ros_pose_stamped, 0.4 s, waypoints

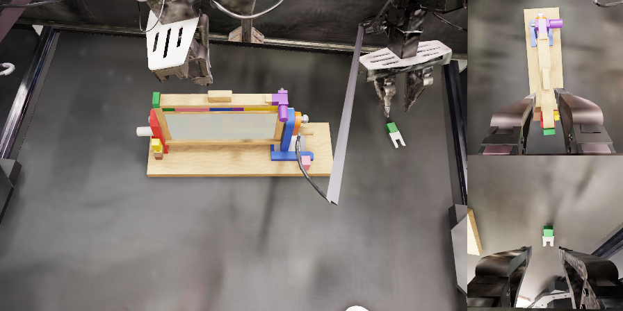R 257 -288 60, -38 -14 -91, 37 -93 -1, 34. L 172 39 240, -1 -31 -95, -100 -5 2, 20. Camera -168 -42 699, 42 5 -90, 11 -99 -1
right_pose: {position: {x: 0.2571, y: -0.2880, z: 0.0603}, orientation: {x: 0.961, y: 0.184, z: -0.205, w: 0.032}}
right_gripper: {position: 0.0340}
left_pose: {position: {x: 0.1721, y: 0.0389, z: 0.2399}, orientation: {x: 0.715, y: -0.681, z: 0.107, w: 0.116}}
left_gripper: {position: 0.0203}

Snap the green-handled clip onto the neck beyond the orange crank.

right_pose: {position: {x: 0.2624, y: -0.2908, z: 0.0438}, orientation: {x: 0.957, y: 0.188, z: -0.216, w: 0.041}}
left_pose: {position: {x: 0.1721, y: 0.0389, z: 0.2398}, orientation: {x: 0.715, y: -0.681, z: 0.107, w: 0.116}}
left_gripper: {position: 0.0206}
